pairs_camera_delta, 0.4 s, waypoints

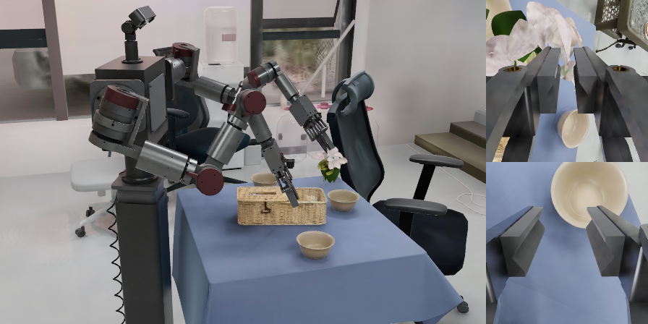R 162 118 1680, 43 86 26, -11 34 -93, 33. L 301 -53 1883, 54 82 -18, 33 -41 -85, 10. Camera 857, 0 -94 -34

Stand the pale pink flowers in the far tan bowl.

R: position x=+5 y=-6 z=+15 rotation rx=-0.1 ry=-0.5 rz=-0.9 grip=+1 | L: position x=+52 y=+24 z=+34 rotation rx=-0.2 ry=-5.3 rz=-1.8 grip=-10
